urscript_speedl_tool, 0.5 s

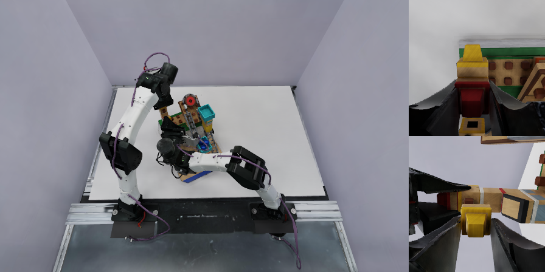R -150 731 508, 5 1 100, 4 100 -2, 31. L -182 709 583, -27 80 53, 89 1 45, 31. Camera 950, 1 86 51, 100 -1 0

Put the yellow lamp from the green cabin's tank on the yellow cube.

speedl(in_tool([-0.001, -0.002, 0.000, -0.01, 0.00, -0.01]), a=5) # right
rq_move(206) # right
speedl(in_tool([-0.001, 0.000, -0.001, 0.00, 0.00, 0.00]), a=5) # left
rq_move(205) # left
